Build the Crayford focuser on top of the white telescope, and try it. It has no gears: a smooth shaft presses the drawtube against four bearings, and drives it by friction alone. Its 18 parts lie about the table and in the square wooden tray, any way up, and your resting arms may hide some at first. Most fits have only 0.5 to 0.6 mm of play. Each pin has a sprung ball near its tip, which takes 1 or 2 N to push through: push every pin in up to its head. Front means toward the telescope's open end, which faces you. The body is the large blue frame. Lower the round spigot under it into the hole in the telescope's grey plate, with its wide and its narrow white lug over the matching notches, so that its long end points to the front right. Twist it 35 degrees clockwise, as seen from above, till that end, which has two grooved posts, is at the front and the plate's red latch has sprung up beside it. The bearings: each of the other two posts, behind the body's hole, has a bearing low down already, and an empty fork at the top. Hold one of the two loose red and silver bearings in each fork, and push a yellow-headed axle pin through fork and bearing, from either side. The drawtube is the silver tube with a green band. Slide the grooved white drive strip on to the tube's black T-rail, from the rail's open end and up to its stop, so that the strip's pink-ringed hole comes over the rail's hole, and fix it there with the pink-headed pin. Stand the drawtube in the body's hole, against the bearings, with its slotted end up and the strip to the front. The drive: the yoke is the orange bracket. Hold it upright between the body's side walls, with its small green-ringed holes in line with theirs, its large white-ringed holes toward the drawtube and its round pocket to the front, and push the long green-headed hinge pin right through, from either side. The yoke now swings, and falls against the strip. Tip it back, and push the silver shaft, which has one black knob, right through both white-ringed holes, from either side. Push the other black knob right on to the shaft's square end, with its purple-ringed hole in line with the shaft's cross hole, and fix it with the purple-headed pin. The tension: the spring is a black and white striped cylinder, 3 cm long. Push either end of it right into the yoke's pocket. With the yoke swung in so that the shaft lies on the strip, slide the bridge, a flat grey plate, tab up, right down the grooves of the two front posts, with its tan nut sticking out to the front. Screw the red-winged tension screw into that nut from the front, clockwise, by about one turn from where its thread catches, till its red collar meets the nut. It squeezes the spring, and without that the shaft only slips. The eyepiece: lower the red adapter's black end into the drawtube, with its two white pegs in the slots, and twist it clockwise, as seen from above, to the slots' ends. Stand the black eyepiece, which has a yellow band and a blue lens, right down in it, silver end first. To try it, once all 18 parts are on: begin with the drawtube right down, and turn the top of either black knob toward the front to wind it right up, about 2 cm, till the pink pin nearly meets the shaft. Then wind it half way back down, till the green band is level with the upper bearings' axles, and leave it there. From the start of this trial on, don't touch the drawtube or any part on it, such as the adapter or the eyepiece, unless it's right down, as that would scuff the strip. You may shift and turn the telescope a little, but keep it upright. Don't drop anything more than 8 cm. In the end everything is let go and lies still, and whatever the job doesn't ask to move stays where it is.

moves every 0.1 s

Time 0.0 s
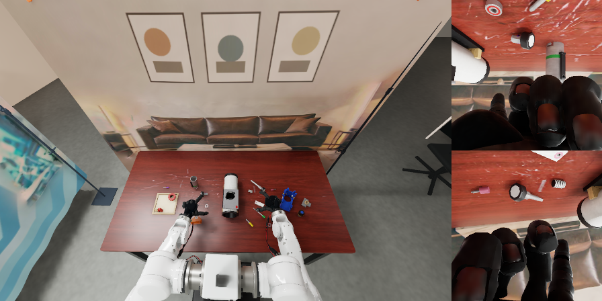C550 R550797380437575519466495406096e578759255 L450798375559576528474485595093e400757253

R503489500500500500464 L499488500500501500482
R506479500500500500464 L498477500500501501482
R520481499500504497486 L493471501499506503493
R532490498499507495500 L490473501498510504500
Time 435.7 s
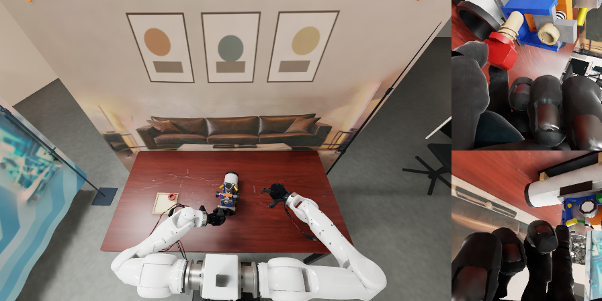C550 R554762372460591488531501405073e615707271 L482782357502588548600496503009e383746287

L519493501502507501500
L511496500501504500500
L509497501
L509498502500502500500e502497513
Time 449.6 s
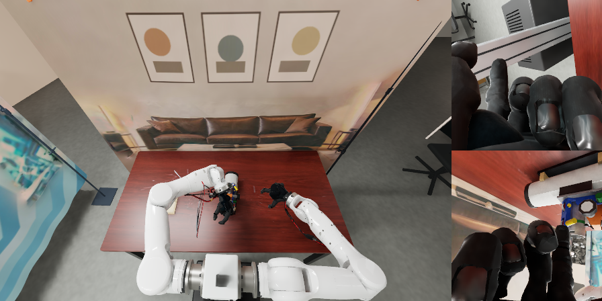C550 R554762372460591488531501405073e615707271 L481752337447520418572562468022e420697343

L486493500489483500500
L486494500489482500500
L486495502491484501500
L487497502492487501500
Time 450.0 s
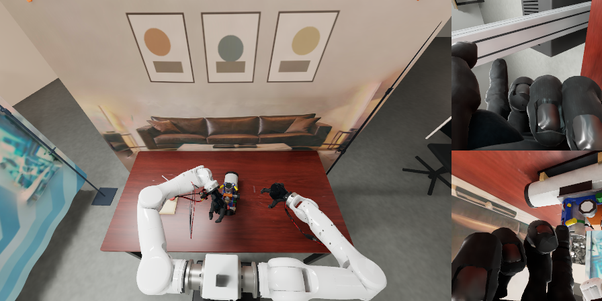C550 R554762372460591488531501405073e615707271 L476749337467507406578558477022e409698340

L490497502493489500500e479509491
L493500501496493501500e486508494
L494500502497494500500
L494499502495492500500
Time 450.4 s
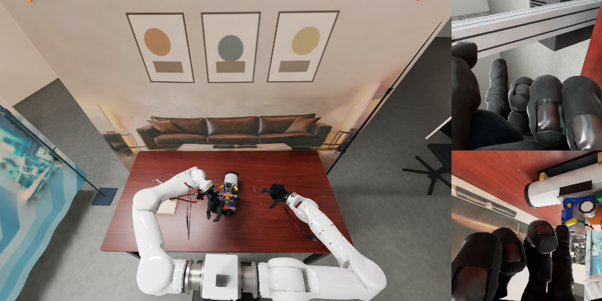C550 R554762372460591488531501405073e615707271 L474748338477501403580557482022e404701338

L493499503494490500500
L492501503495492501500
L495501502497496501500
L498501501
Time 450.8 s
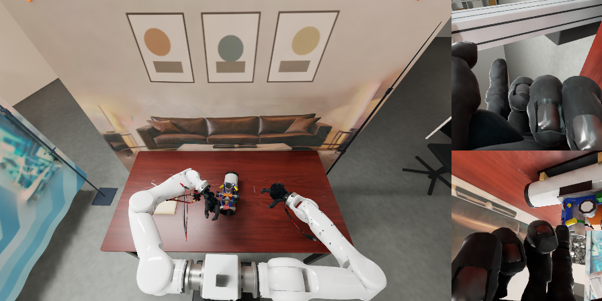C550 R554762372460591488531501405073e615707271 L472748339486495401581557486022e400702336

hold
hold
L495503504496492501500
L491505508492485501500
L489509510490482501500
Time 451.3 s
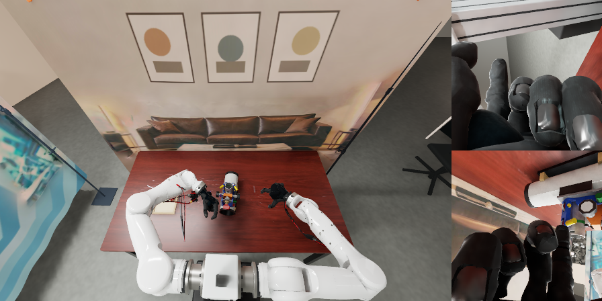C550 R554762372460591488531501405073e615707271 L471749341499488401582556492022e396703334

L492510510489482501500
L494511510489483502500
L495511510490483502500
L496512509490482502500
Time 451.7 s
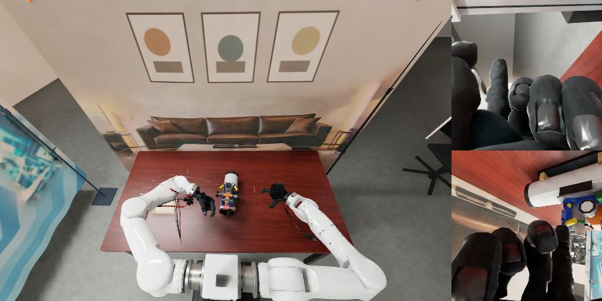C550 R554762372460591488531501405073e615707271 L469752345523475406581558504022e391706329

L497512508490483502500
L497512507489483503500
L498512508489483503500
L498512507489483502500e485509483
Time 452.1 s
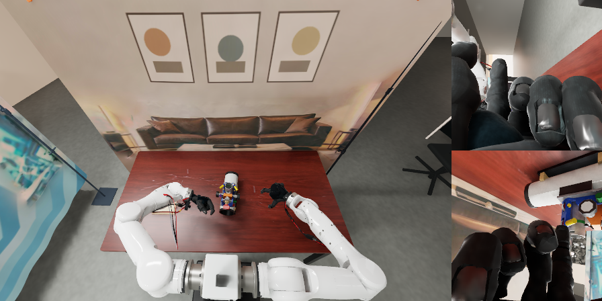C550 R554762372460591488531501405073e615707271 L469757349546463419576563515022e385708324

L499512507490483502500e485509482
L500511506490483503500
L500511506489484503500
L501511506489484503500
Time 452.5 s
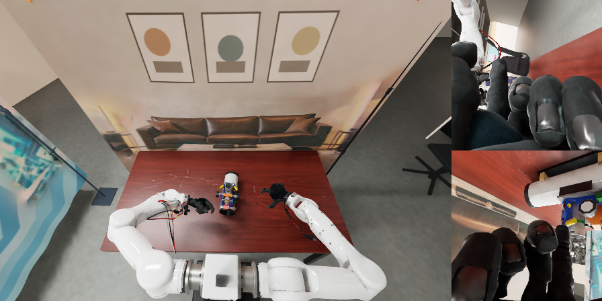C550 R554762372460591488531501405073e615707271 L470761353565455439569569523022e380710318

L501513506489484503500
L501511506489484503500
L502512505488484504500
L502511505488485504500
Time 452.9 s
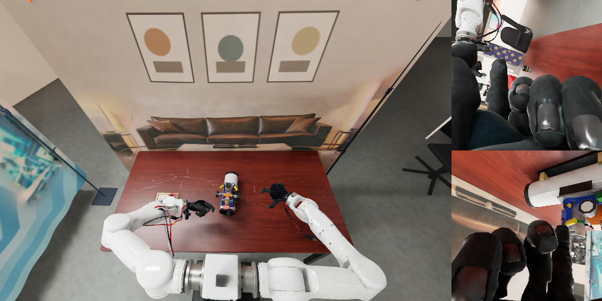C550 R554762372460591488531501405073e615707271 L471766356579451463559576526022e376710313

L503511505489485504500
L503511506489485504500
L504510504488485504500e492503485
L505510505487485504500e493504486
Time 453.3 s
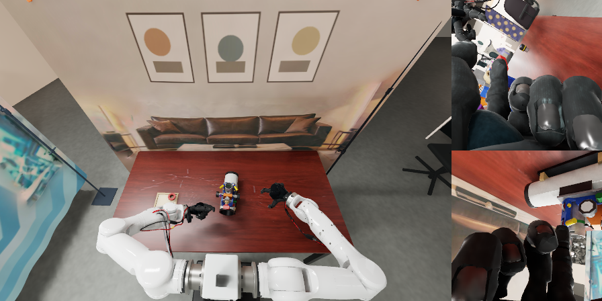C550 R554762372460591488531501405073e615707271 L473771359588453490548584525022e373710308

L505509505488486503500
L506509505488486503500
L507509506488486504500
L509507505487487504500
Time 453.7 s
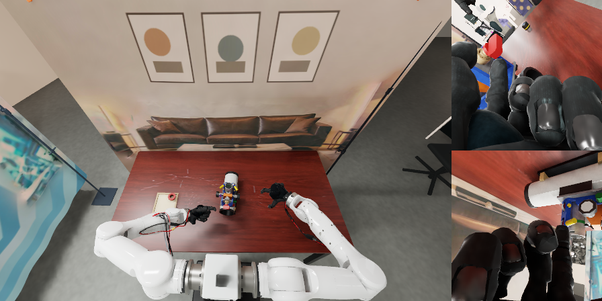C550 R554762372460591488531501405073e615707271 L475775363590459517538591518022e372710306

L510507505487487504500
L511506505487487504500
L512505505487488504500
L515503504488489503500
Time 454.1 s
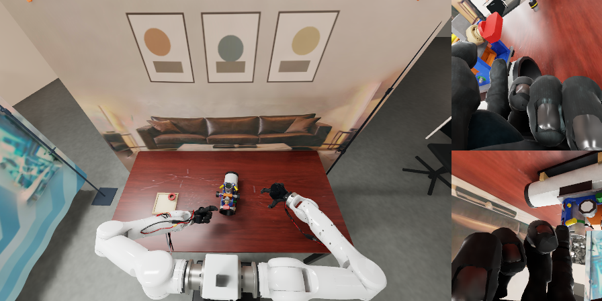C550 R554762372460591488531501405073e615707271 L478779365586472542529596506023e372711307

L515501504489490503500
L512499502493494501500
L510497501497498500500
L509498502498498500500
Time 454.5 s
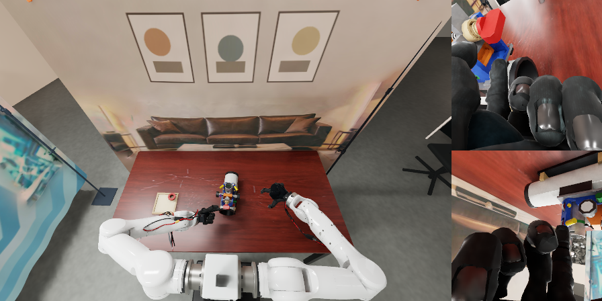C550 R554762372460591488531501405073e615707271 L481780366583478551526597499023e374711309

L510498502498498500500
L510497502498499500500
L510498502498499501500
L508498502
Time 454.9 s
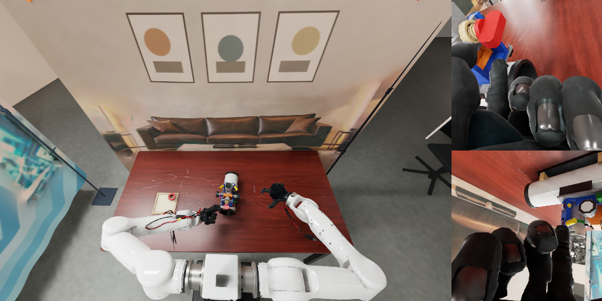C550 R554762372460591488531501405073e615707271 L484780367582481554525597496023e375712311

L506497502e501505500
L503497502e500504498
hold
hold
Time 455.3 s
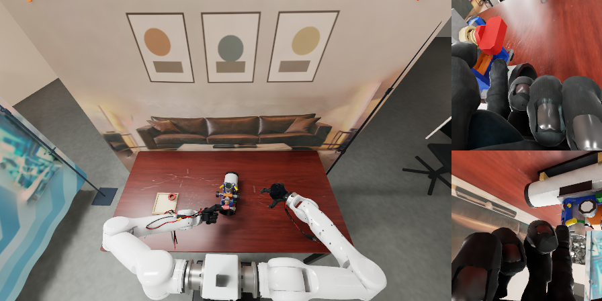C550 R554762372460591488531501405073e615707271 L485779367582481554525597497023e376714312

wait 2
L503500501504500500500
L508500501507500500500
L511501499507501500500
L511502498506501500500
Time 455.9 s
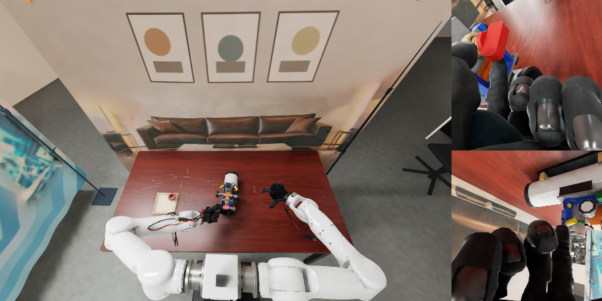C550 R554762372460591488531501405073e615707271 L488778368582476552525597506023e377715313

L507502499504501500500
L506502498
L507500500
L507499500
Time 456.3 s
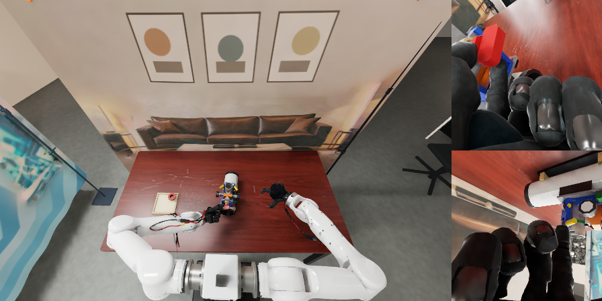C550 R554762372460591488531501405073e615707271 L490779368582475551525597508023e379716314

L507498500
L507497501
L507497501
L505498501
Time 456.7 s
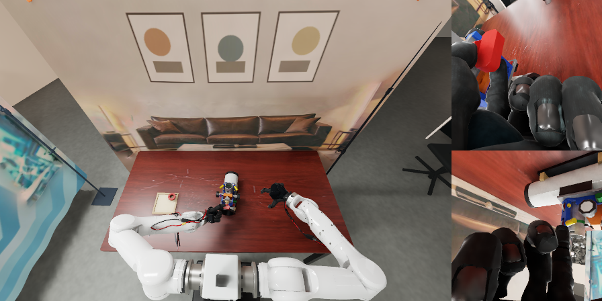C550 R554762372460591488531501405073e615707271 L492778368582475551525597507023e380716315

L503498501
L502499501
L502499501
L502499501
L502498500
L501499500
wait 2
L500499500500500500482
L500499500500500500482
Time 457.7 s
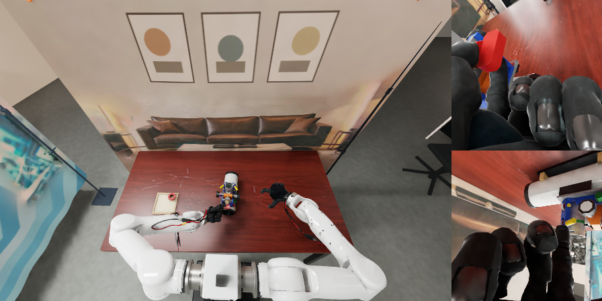C550 R554762372460591488531501405073e615707271 L492778368582474551525596508020e380717316

L500500499499500500490
L501500499499500500490
L501500499500500500490
hold
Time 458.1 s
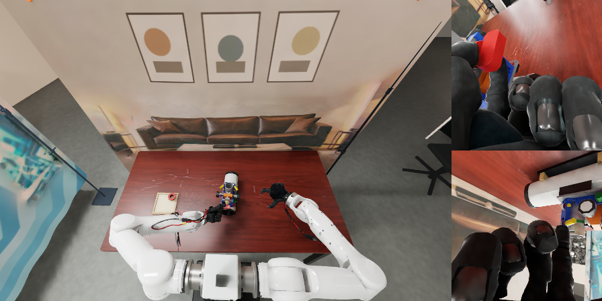C550 R554762372460591488531501405073e615707271 L492778368582475551525597508020e380716316

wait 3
L500500500500500503490
L499500501501499507490
L499500501501499512490
L499499502502498515490
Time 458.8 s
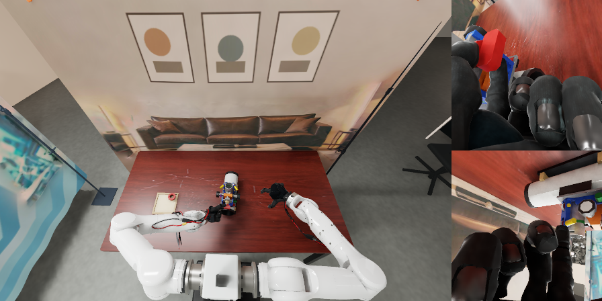C550 R554762372460591488531501405073e615707271 L492778368584484552513599509019e381715318

L499499502502498517490
L499499502502498518490
L500499502502498519490
L501499501502499519500
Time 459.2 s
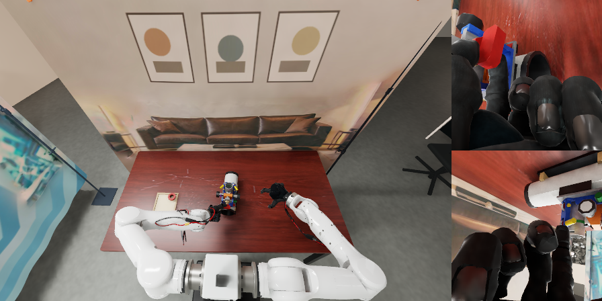C550 R554762372460591488531501405073e615707271 L491778369584504555487598513013e386713324

L501499501503499519500
L501499501503498519500e523499521
L502500501502498520492e527498522
L502500501502498519492
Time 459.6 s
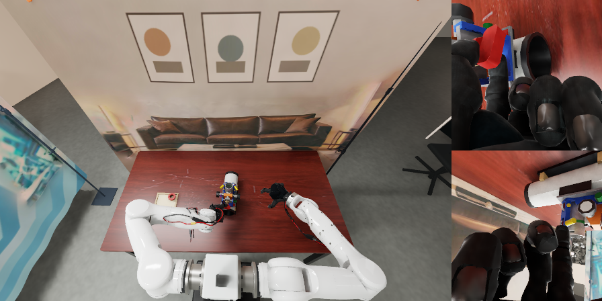C550 R554762372460591488531501405073e615707271 L491777369578524558461591516013e396710332

L502500501502499518492
L501501502502499516492e537471525
L501501502501499513492e540457525
L500501502502500512492
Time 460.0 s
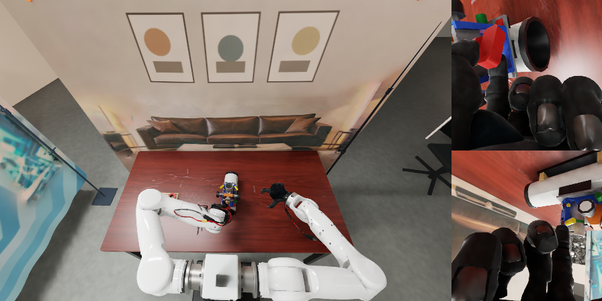C550 R554762372460591488531501405073e615707271 L492777368571537560444581516013e408702340

L499501502502500508492
L499502502501500503492e510489504
L498502502
L498502502
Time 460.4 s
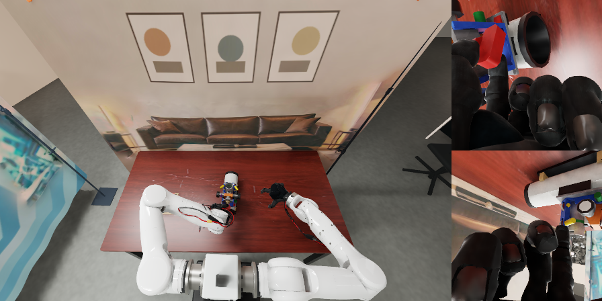C550 R554762372460591488531501405073e615707271 L492777368570539560441579518012e413696342

L498502502
L498502502
L498502502
L498502502
L498502502
L498502502
L498502502
L498502502
L498502502
L498502502500500501517
L498502502500500501517
L498502502500500500511
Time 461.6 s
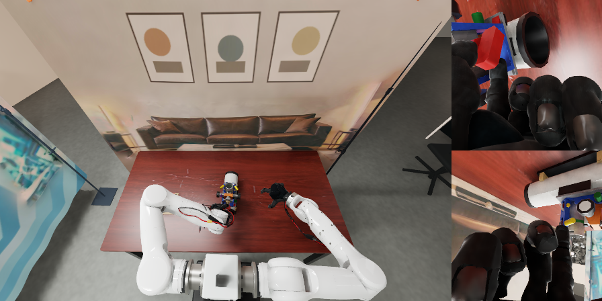C550 R554762372460591488531501405073e615707271 L493777368570539560441578518022e414696342

L497501503
L497501503
L496501503
L496501503
L497501503
L497501503
L497501503
L497501503
L497501503
L497501503
L497501503
L497501503
L497501503
L497501503
L497501503
L497501503
L497501503
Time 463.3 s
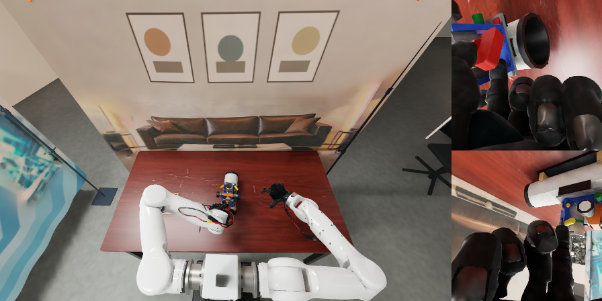C550 R554762372460591488531501405073e615707271 L493777368571539559441579518022e413696342

L492497501500498501540
L488493499500498500540
L482487497501499500532e490475494
L478484495501500500515e487468492
